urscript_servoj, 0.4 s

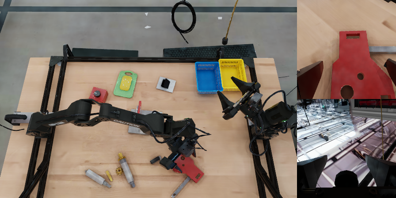R joints 10 1 -2 21 53 -11, 108 -273 237, 69 69 20, -71 70 6, 80. L joints -4 144 113 -21 30 29, -131 -142 46, -54 -50 -68, -71 70 6, 79. Camera -297 2 1028, 41 1 -91, 1 -100 -1
servoj([0.1753, 0.0204, -0.0325, 0.3744, 0.9337, -0.1905]) # right
rq_move(0) # right
servoj([-0.0631, 2.5112, 1.9802, -0.3747, 0.5261, 0.5068]) # left
rq_move(2) # left

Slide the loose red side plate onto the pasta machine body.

servoj([-0.1047, 2.6266, 2.1061, -0.3739, 0.4943, 0.4752]) # left
